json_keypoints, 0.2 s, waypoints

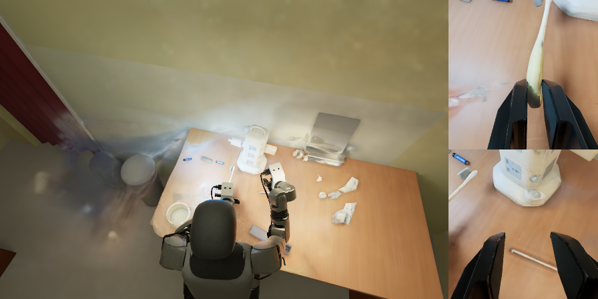R 348 -191 152, 68 28 -68, 37 -93 -1, 38. L 336 -19 41, 82 -4 -57, -4 -100 1, 11. Camera -128 -25 1074, 56 3 -83, 5 -100 0
{"right": {"points": [266.7, -224.7, 232.9, 337.6, -164.3, 151.9, 359.3, -218.0, 151.5]}, "left": {"points": [237.6, -14.3, 109.4, 335.4, -34.2, 41.0, 336.6, -3.1, 40.7]}}

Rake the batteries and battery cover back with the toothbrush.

{"right": {"points": [266.8, -224.9, 232.8, 337.4, -164.0, 151.9, 359.5, -218.4, 151.5]}, "left": {"points": [238.3, -14.5, 111.5, 336.9, -28.7, 43.9, 337.6, -8.7, 43.7]}}
